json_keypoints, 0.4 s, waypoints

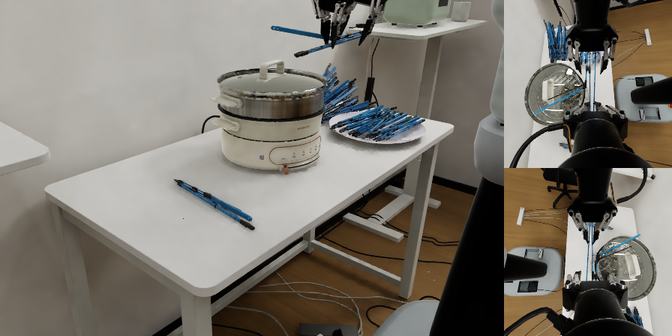R 419 -22 339, 16 30 -94, 99 -1 17, 55. L 418 67 336, 16 -31 -94, -99 0 -17, 15. Camera -132 948 483, 61 -69 -40, -75 -66 0
{"right": {"points": [399.4, -58.5, 451.8, 381.6, -21.7, 332.9, 455.8, -22.3, 345.4]}, "left": {"points": [398.3, 104.3, 448.5, 400.4, 67.4, 333.0, 434.9, 67.5, 338.9]}}

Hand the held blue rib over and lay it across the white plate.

{"right": {"points": [401.2, -56.6, 453.2, 383.9, -20.7, 333.8, 458.5, -21.2, 346.9]}, "left": {"points": [399.0, 103.3, 450.5, 408.6, 66.8, 336.1, 428.3, 66.8, 339.5]}}
